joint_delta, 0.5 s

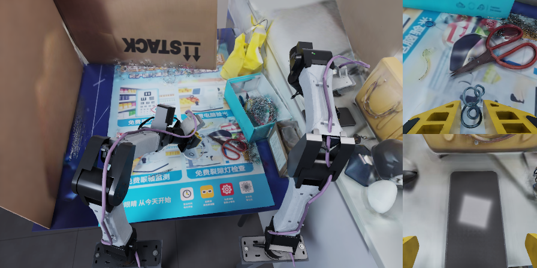R joints -9 111 119 -87 46 73, 364 -404 266, 2 -73 -69, -100 -5 2, 94. L joints -19 104 58 -1 35 30, 383 0 76, 33 -72 -61, -89 -45 4, 18. Camera -114 12 837, 56 -3 -83, -4 -100 1

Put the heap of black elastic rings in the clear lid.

R500498503500500500501 L513520432605480491482
